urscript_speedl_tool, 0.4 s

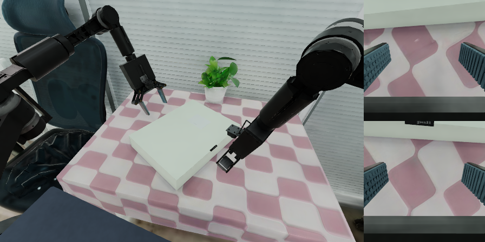R 147 413 329, -10 94 34, 71 -17 68, 84. L -100 416 576, 37 92 -16, -70 16 -69, 82. Base. Head 22 40. Camera 476, 0 64 77, 100 -1 0

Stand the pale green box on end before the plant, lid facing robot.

speedl(in_tool([0.007, -0.014, 0.087, 0.00, 0.00, 0.00]), a=5) # right
rq_move(0) # right
speedl(in_tool([-0.001, 0.013, 0.083, 0.01, 0.01, 0.00]), a=5) # left
rq_move(1) # left
set_base([0.000, 0.000, 0.000])
set_head([0.00, 0.00])
